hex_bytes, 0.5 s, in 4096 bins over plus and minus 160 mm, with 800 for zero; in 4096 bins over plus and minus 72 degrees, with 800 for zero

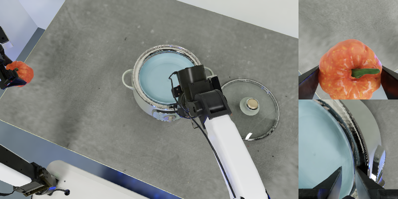R 94 663 232, -13 92 36, 31 38 -87, 17. L -413 634 307, 26 96 5, 60 -12 -79, 76. Camera 802, 0 94 33, 100 0 0

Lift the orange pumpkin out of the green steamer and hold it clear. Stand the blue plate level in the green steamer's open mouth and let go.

7FD80270C8018037FFCCF800800800800800800603
